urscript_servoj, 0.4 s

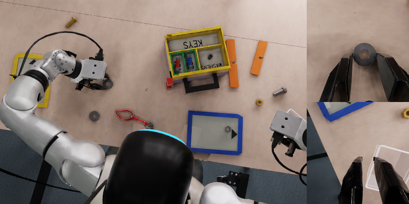R joints -65 -105 74 1 34 1 69, 215 -287 99, 3 26 -97, 99 -16 -1, 15. L joints -54 82 -87 20 -47 -24 -53, 228 210 13, 6 -64 -76, -99 -12 2, 29. Camera 56 7 920, 17 6 -98, 30 -95 0
servoj([-1.1365, -1.8239, 1.2947, 0.0174, 0.5903, 0.0241, 1.2041]) # right
rq_move(209) # right
servoj([-0.9460, 1.4348, -1.5173, 0.3525, -0.8278, -0.4169, -0.9280]) # left
rq_move(164) # left

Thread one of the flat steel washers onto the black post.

rq_move(208) # right
servoj([-1.0226, 1.5033, -1.5065, 0.2367, -0.8546, -0.3307, -0.9491]) # left
rq_move(255) # left
